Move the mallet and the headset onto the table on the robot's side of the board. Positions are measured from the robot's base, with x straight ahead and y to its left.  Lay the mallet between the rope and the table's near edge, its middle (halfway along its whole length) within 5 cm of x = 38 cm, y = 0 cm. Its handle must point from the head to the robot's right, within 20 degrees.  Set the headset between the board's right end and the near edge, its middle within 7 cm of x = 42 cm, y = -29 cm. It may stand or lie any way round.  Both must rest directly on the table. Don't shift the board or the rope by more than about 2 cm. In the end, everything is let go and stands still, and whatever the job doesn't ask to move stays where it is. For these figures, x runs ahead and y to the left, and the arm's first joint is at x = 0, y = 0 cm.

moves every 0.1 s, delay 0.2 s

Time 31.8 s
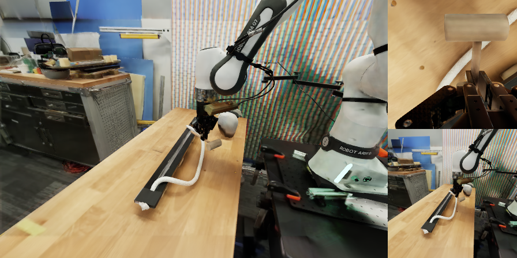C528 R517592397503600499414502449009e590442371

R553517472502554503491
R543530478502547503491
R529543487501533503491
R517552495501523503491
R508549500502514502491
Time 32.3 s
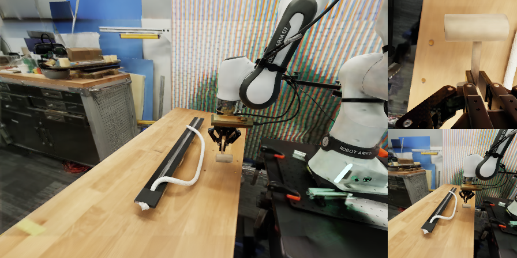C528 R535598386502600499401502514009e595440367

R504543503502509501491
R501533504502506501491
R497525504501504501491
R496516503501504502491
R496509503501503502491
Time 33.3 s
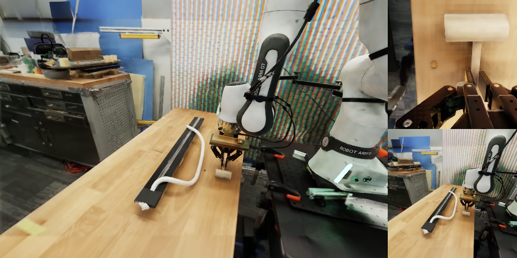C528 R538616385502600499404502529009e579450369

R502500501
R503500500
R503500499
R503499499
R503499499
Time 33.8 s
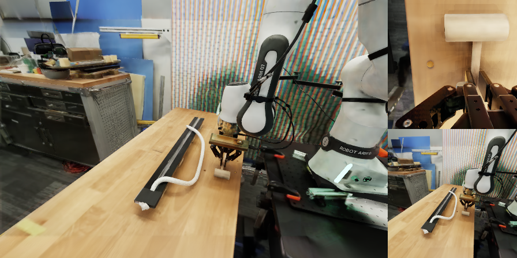C528 R537616386500600500405500530009e578450370

R503499499
R503499499
R502499499500500500516
R502499499500500500516
R502499499500500500516
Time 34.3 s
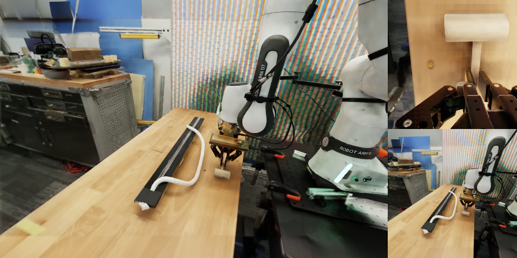C528 R537616386500600500405500531009e578450370

R499498500500500500508
R497498501
R496498501
R496498501
R496498501
R497498501
R498499501
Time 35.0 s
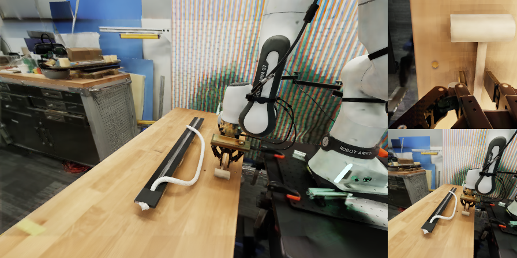C528 R539617385501600500405500531025e578450370

hold
R500487500500500500519
R500474500500500500519
R499451501500500499540
R500431499499500499531
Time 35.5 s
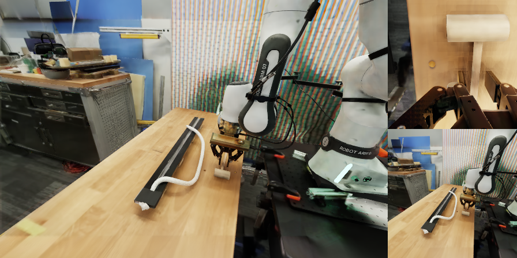C528 R537615386499600501405499531032e581449369

R499424497499499499534
R500423494498500499525
R504438494498500499522
R507454495498500499514
R509474496499500499505
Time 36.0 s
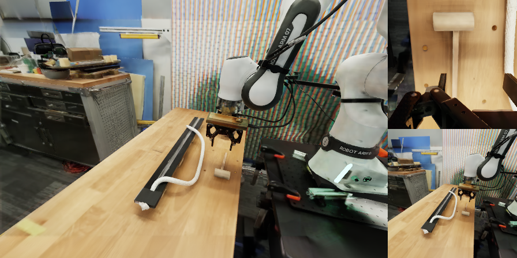C528 R533594388499600502405499531073e598438365

R510489496
R509498497
R509502497
R507502498
R505501499
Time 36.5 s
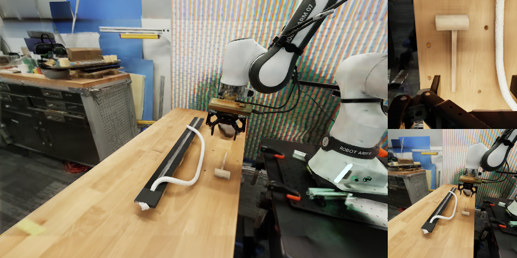C528 R533584387498600501405498531083e610434366

R503500499
hold
hold
hold
hold
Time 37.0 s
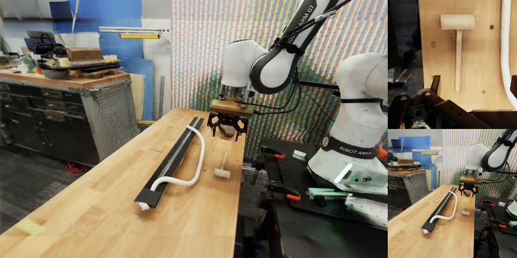C528 R535585387500600501405500531083e610434366

hold
hold
hold
hold
hold
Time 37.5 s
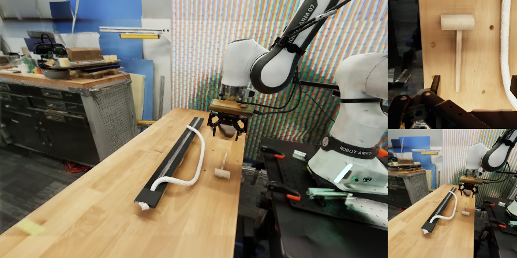C528 R535585386500600500405500531083e611434366

hold
hold
hold
hold
hold
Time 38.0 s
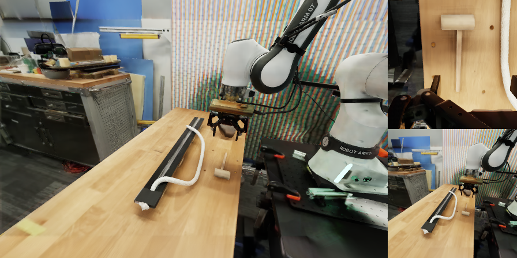C528 R535585386500600500405500531083e611434366

done
